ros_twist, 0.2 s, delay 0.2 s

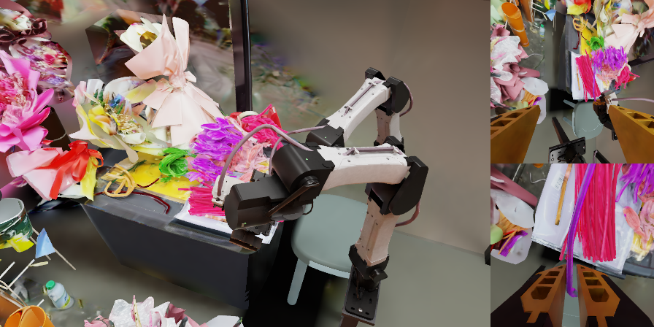R 261 121 116, 43 1 -90, 37 -92 16, 11. L 288 352 320, 56 -35 -75, 1 -90 43, 94. Camera 99 824 931, 27 -68 -68, -93 -36 -1

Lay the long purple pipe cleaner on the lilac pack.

right_twist: {linear: {x: 0.036, y: 0.077, z: -0.031}, angular: {x: 0.00, y: 0.01, z: -0.01}}
right_gripper: {position: 0.000}
left_twist: {linear: {x: 0.000, y: 0.000, z: 0.000}, angular: {x: 0.00, y: 0.00, z: 0.00}}
left_gripper: {position: 0.094}
